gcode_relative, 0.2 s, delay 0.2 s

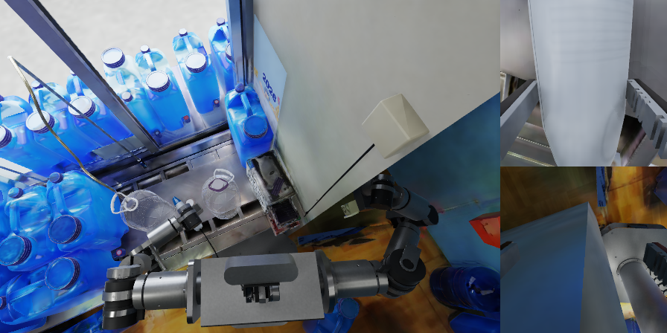R 302 -438 365, 2 0 -100, -100 -2 -2, 78. L 299 345 47, -2 10 -99, 63 -77 -9, 53. Camera 70 20 1469, 35 -1 -94, -6 -100 -1

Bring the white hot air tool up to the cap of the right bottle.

T2 G91 G1 X0.9 Y-0.2 Z-2.2 A0.0 B0.0 C0.0 S12.1
